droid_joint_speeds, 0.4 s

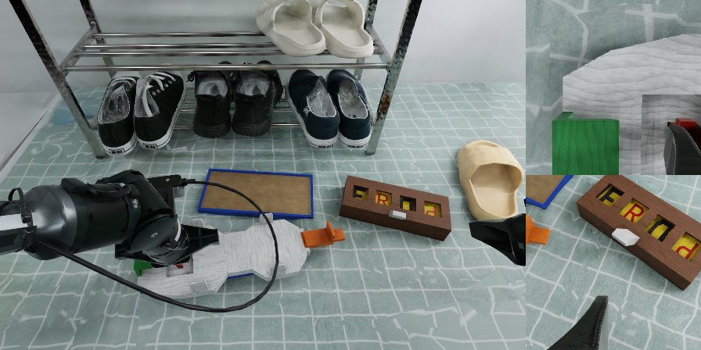R joints -24 55 -34 47 50 -70, 251 -284 184, 66 27 -71, 37 -93 -1, 94. L joints -31 87 -44 22 34 -63, 275 174 56, 31 5 -95, 16 -99 1, 8. Camera 2 35 527, 69 0 -72, -1 -100 0

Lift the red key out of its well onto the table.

[0.00, 0.00, 0.00, 0.00, 0.00, 0.00, 0.00, 0.28, -0.07, -0.40, -0.40, 0.50, 0.98, 1.00]
